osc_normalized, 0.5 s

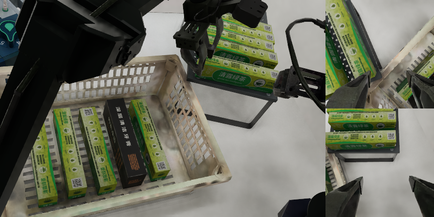R 222 -243 266, 59 -16 -79, -26 -96 0, 69. L 341 -108 213, -25 -34 -91, -79 62 -2, 52. Camera -118 201 713, 54 -31 -78, -18 -95 26

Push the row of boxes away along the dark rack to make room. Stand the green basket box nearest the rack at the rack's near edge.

[0.222, 0.111, -0.281, 0.018, 0.093, 0.002, -1.00, -0.086, 0.219, -0.186, -0.023, -0.033, -0.545, -0.46]
